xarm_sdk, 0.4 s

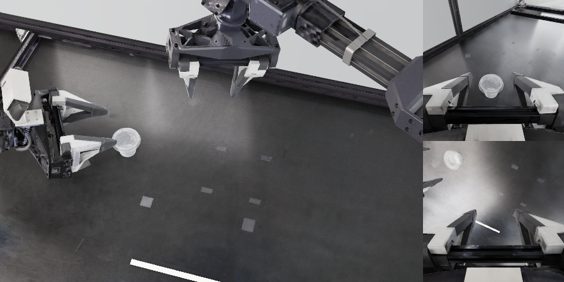R 216 4 187, -9 15 -98, 42 -89 -17, 59. L 182 175 80, 52 -83 -21, -85 -53 0, 59. Camera -406 -168 924, 58 16 -80, 27 -96 0
right.set_servo_cartesian([216.0, 4.0, 186.7, -170.1, 1.3, 25.6])
right.set_gripper_position(830)
left.set_servo_cartesian([182.2, 175.1, 80.1, 179.8, -77.7, -57.5])
left.set_gripper_position(842)

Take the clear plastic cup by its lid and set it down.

right.set_servo_cartesian([216.0, 4.0, 186.7, -170.2, 1.4, 25.7])
right.set_gripper_position(849)
left.set_servo_cartesian([179.5, 180.8, 95.8, 179.3, -77.7, -56.8])
left.set_gripper_position(850)
